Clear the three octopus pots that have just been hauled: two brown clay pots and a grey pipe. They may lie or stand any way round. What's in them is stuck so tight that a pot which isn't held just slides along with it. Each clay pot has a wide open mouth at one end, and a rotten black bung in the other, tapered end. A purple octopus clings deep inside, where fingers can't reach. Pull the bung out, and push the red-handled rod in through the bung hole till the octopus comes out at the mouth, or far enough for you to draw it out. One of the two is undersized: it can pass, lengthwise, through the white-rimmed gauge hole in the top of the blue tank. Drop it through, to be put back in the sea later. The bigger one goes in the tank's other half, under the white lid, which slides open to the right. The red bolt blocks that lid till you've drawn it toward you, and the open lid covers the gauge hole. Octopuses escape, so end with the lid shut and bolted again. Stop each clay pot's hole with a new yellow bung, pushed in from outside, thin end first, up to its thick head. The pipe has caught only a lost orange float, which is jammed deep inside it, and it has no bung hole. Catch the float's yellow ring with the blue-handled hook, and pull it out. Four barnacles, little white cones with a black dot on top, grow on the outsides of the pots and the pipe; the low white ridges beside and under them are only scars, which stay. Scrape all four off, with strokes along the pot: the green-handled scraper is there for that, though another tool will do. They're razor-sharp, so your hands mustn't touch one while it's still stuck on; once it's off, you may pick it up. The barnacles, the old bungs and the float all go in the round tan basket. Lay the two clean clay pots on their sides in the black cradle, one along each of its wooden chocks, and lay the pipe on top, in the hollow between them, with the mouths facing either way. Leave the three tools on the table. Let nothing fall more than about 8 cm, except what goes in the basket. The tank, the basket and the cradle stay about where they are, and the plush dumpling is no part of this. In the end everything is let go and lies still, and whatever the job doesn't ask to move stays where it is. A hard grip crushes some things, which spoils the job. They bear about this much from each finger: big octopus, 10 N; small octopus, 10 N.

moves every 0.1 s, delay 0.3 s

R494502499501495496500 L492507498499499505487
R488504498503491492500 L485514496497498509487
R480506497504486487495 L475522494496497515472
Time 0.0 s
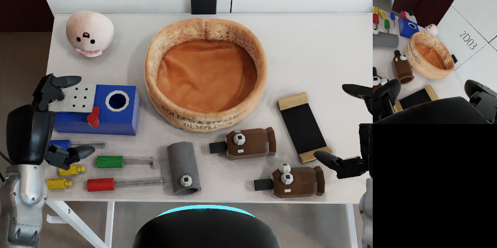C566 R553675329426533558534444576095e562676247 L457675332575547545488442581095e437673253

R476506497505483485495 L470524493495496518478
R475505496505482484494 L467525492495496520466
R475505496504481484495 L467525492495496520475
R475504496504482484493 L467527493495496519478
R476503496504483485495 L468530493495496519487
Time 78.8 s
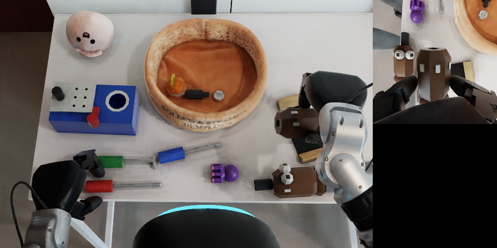C566 R546686334480598492491506599049e567664274 L456710313542589518511476596032e432667246

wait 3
L498490498
L497479498
L486471500497496499505
L476468504495493498505
L466479505494491498507
L465488506495492498506
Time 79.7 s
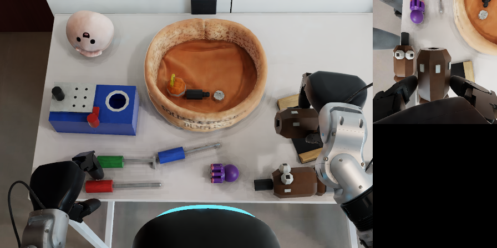C566 R546686334480598492491506599049e567664274 L455707312542590514511479597033e430665245

L466495506496493498506
L471496505497495499505
L476496505498496499505
L480495506499497500505
L483494506500497500500
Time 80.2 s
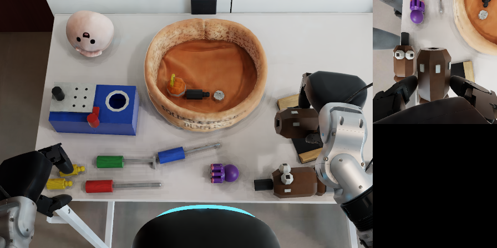C566 R546686334480598492491506599049e567664274 L443702312543590508501490599035e427660245

L485494505
L486494505501497500500
L487494505
L487494505501498500500
L487494505501498500500
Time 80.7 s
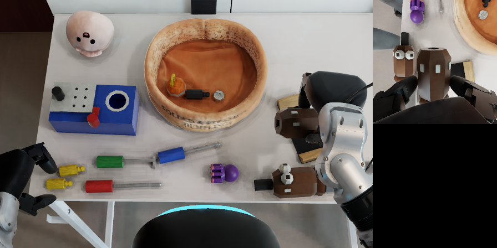C566 R546686334480598492491506599049e567664274 L437702313543590506498495600036e426658246

L490493506
L493493506
L495493505
L496493505
L496493505
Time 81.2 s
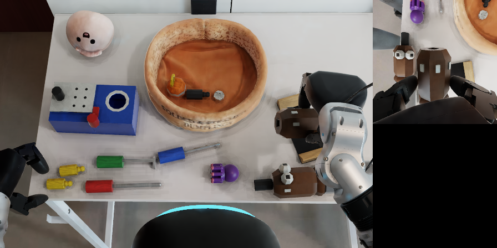C566 R546686334480598492491506599049e567664274 L433703313544590505496497600036e425658247

L496493505
L497495504
L498496503
L499498502
hold
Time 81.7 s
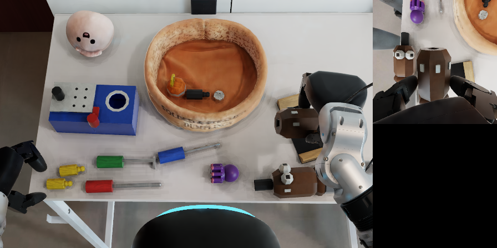C566 R546686334480598492491506599049e567664274 L433702313543590506495496600036e425657247

hold
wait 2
L503511500500500500496
L507522501
L508529501
L507530499
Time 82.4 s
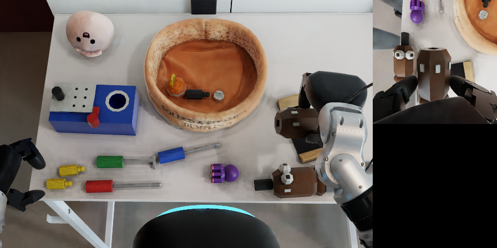C566 R546686334480598492491506599049e567664274 L432701314543590507495494600036e425658247

L504520497
L503511497
L502504498499501501466
L503503498499501501466
L503503499499501501476
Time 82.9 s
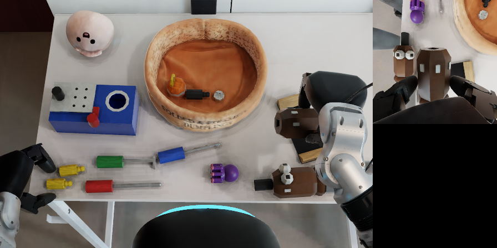C566 R546686334480598492491506599049e567664274 L435710315544590508494494600036e428662249

L503503499499501501486
L502503498499501500486
L502503498499501500486
L502502498
L501502498
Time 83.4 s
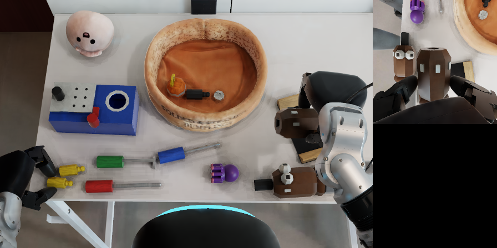C566 R546686334480598492491506599049e567664274 L435710315543590508494494600017e428663250

L501502498
L501502498
L498490497
L496477497
L505467502498498501490
L515460513498496502490
L518469512498497502490
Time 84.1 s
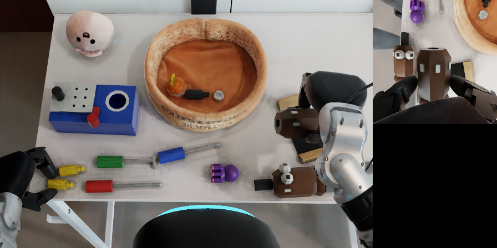C566 R546686334480598492491506599049e567664274 L435710314542590505496496600017e427662250

L522477512498497503490
L529484511498497503490
L535484514498497504490
L523489508499498503490
L522492507499498503490
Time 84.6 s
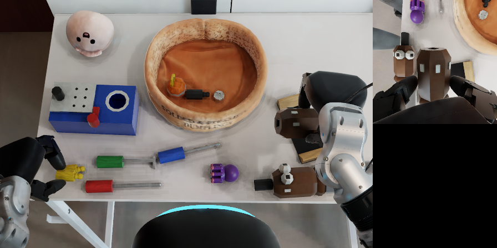C566 R546686334480598492491506599049e567664274 L443699316541591500494503600017e426659252

L527492510499498503490
L536489514499498503490
L523493508499498504490
R489502499501501499490 L522495506499498504490
R478504498 L526494509499498503490
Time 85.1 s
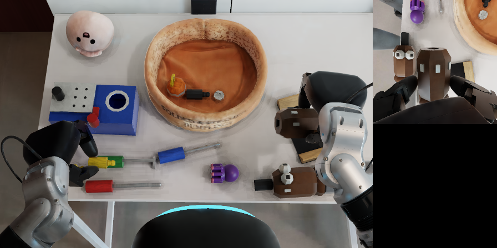C566 R546686334480598492491506599049e566664274 L458695320539592497493507600017e430663263

R469506497503501498490 L536491514499498502490
R479505497 L522494509499497503490
R475505496503501498490 L521495508499497504490
R470505496503501497490 L523494510499497504490
R464506496503500497490 L529491513500498503490
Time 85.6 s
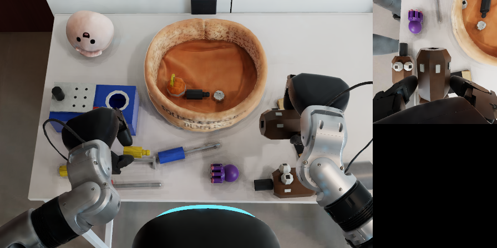C566 R539687334481598494491504600049e562666276 L472692323537592493493511599017e438664277

R472507496503501497490 L521492513502497504490
R479507496502501497490 L515490513503497504490
R482506497502501497490 L513490512503498503490
R485504498502501497490 L511490511504498502490
R487504498 L510491509503499502490
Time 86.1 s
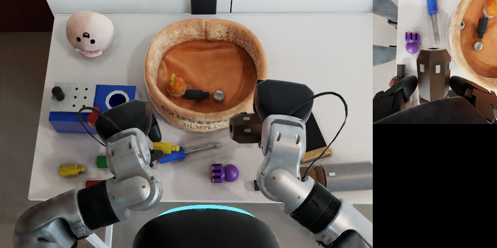C566 R526689333482598499492500600049e555669279 L484692325535593487491517598017e450666286

R489504498 L508491509503499502490
R489504498 L507491509503499502490
R490503498 L507492508503499501490
R490503498501500498490 L508491508504500501490
R491503498 L507491508504500501490e511503500
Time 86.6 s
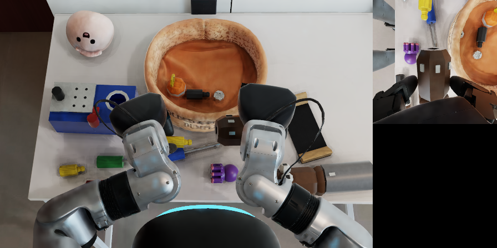C566 R521690332484599501494498600049e550670281 L489691327533593486489518598017e456666288

R493503498 L505492507504500501490e508504499
R496502499 L501492507504499501490
R497501499 L498492507504499501490
R497501499 L500493505503500500490
R497501499 L500493506504500500490
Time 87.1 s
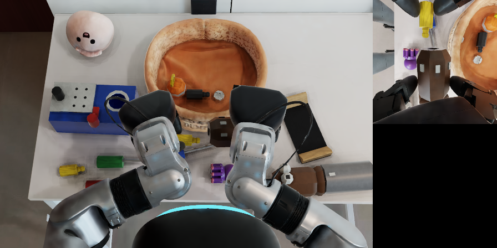C566 R518691332485599502495497600049e547670281 L492690327532594486489519598017e460667289

R497501499 L500493505504500500490
R498501499 L500494505503500500490
L501496503
L500498502
hold
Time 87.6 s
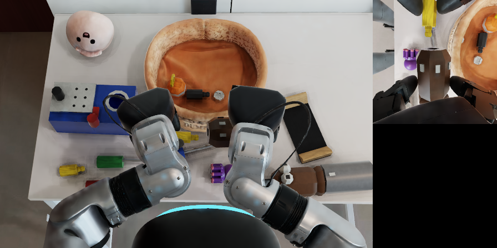C566 R517691332486599502494497600049e547670281 L491689328532594488488517598017e460667289

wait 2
R500500499505502501490 L502500501495500500490
R500500498510505501490 L503501501490499500490
R500499497514507501490 L504502501486499500490
R499498497515507501490 L504504500484499500490e511497504
R500498498510505500490 L503503499489500499490e509501501
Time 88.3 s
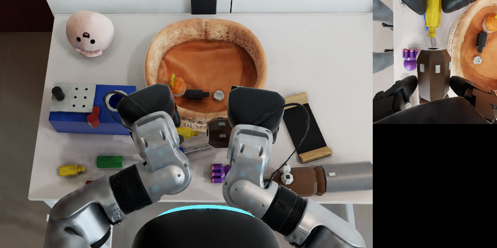C566 R517691332486599505496495600049e547671281 L492688330532594488488517598017e460666290

R500499499505502500490e496506492 L500502500494500500490
Re498504495 L498501500
L499502499
hold
hold
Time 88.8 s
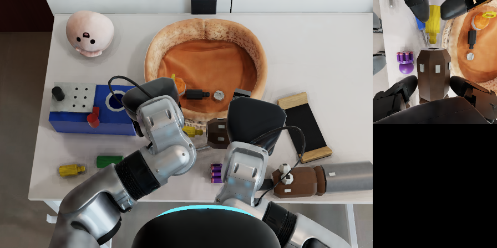C566 R517691331486597520503480598049e544674277 L493688330532591474487531594017e464664292

hold
R499500500 L504501499
R497500500 L507501499
R496500500 L508501500
R496500500 L509500501
R496499500 L506500502e509504497
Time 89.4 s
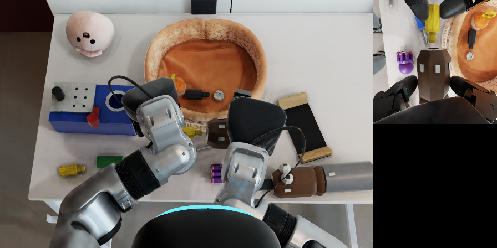C566 R517691331487597520503480598049e544675276 L493688330532591473487532594017e464664292

R495499499e494503496 L507500501e511505496
R494499499e493503496 L508500500
R495499500 L507499500
R498500500 L504499500
R497500500 L503499500
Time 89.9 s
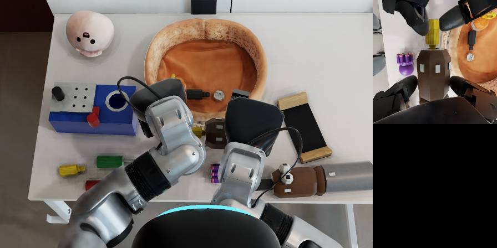C566 R516691331487597521504480598049e543675276 L496689330532591474487532594017e468665291

R497500500 L503499500
R497500499 L503499500
R497499499 L503499500
R497500499 L503499500
R497500499 L503499499
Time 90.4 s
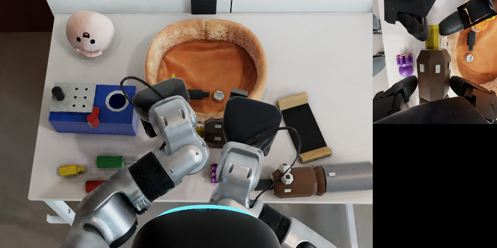C566 R516691331487597521504480598049e541675275 L497689330531591474486532594017e469665291

R497500499 L502499499
R497500499 L502500499
R497500499 L502500499
R497500499 L502500499
R498500499 L502500499
L502499499
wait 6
L502500500500500499527
L502500500500500499527
L502500500500500499521
R505499502 L495500502501499501515
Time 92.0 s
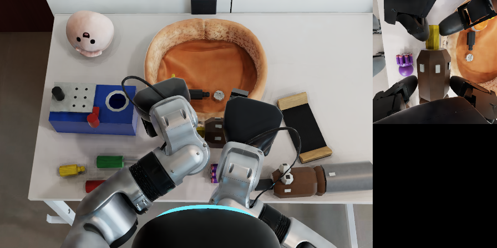C566 R516691331487597521504480598049e541675275 L497689330531592474486531594017e469665291

R506499503 L494501502501498501510
R505499502 L496501501501499501508
R504500502 L497501501500499501506
R502500501 L497501501500499501505
L497501501500499501505
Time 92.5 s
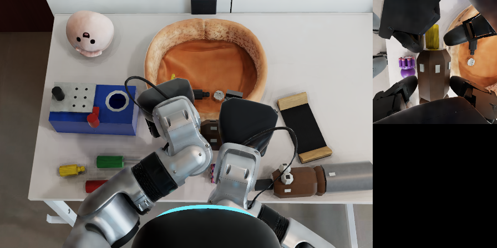C566 R514691330486597520502481598049e541675275 L499689330532591473488532594034e470665291

L498501500500500501505
L499501500500500501505
hold
hold
hold
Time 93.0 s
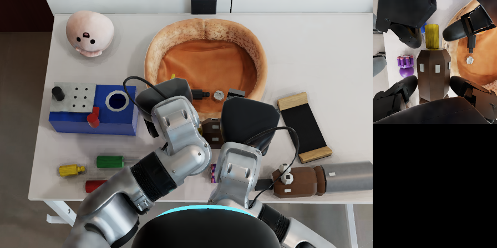C566 R515691331487597520503480598049e541675276 L498689330532591474487532594036e469665291

L490493500
L478486500
R511498501 L468483501505504499496
R522497502 L467482501509509498500
R521496501 L475486501508510498500
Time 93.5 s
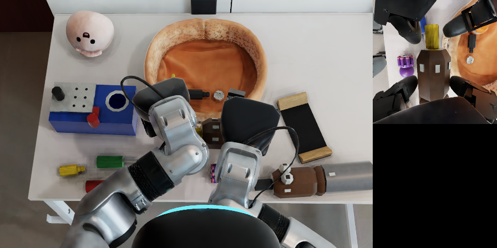C566 R515691331487597520503480598049e542675276 L495688330531591474486532594036e467665291

R520496500 L474490504508510498500
R524495501 L470495507509510498500
R531495501 L462497508510510497500
R521496500 L475495507508508497500
R520495501 L474495508508508497500
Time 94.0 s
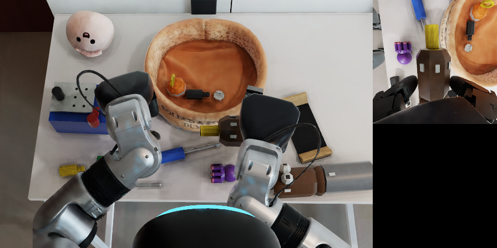C566 R524689332488597520503480598049e548675274 L481684332528594481495521598036e453666287

R523495501 L471498509508508498500
R527495502 L465500509508508498500
R522495501 L473498508507507497500
R517495501 L477497507506506497500
R515496501 L481497505505505497500
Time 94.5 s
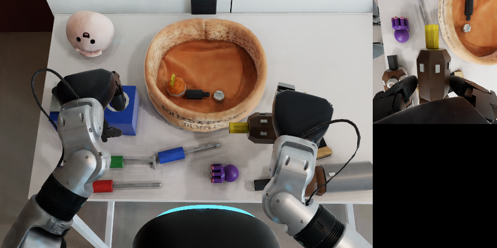C566 R535688332488597520503480598049e557673272 L466684335526596489507510599036e443667279

R512497501 L483497504505504498500
R510498501 L486497504504503498500
R508498500 L488497503503502498500
R508498500 L489497502503501498500
R508498500 L489498502503501498500
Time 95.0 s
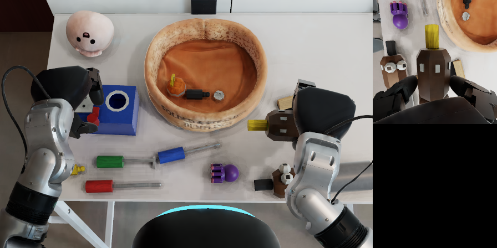C566 R542686332487597520503480598049e562671269 L458685337527596494515502599036e438666275

R508498500 L490497502503501498500
R508498500 L490497502502501498500
R506499499 L493497501
R504499499 L495497501
R502499499 L497497500
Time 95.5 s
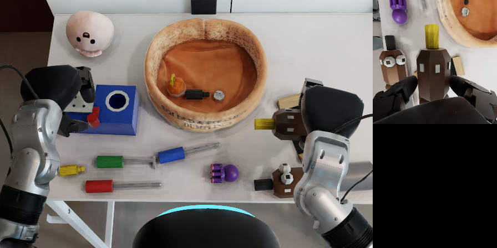C566 R545686333487597520503480598049e563671268 L454685338527596496518499598036e436666274

R502499500 L497496500
R502499500 L497496500
R502499500 L497496500
L498497500
L499498500
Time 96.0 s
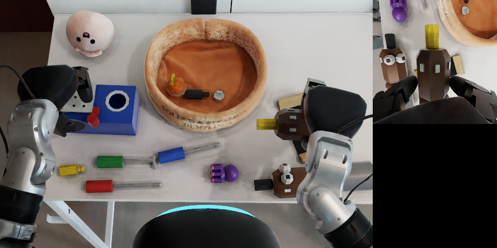C566 R546686333486597520503480598049e564671268 L453685339527596496519498598036e436665273

hold
hold
hold
R502507513501496498490 L505511501
R503513526502490497490 L511523501
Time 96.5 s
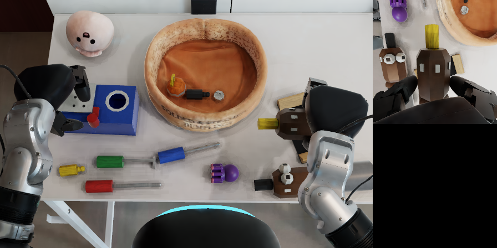C566 R546685333486597520503480598049e564670268 L452684339529596497518498598036e436665273

R505519536502487496490 L509527501
R504520538502485496490 L504525500
R504518535501487497490 L500519500
R503522526501487497490 L501513495
R502525518501487497490 L501507490
R500526509500491498490 L501503486
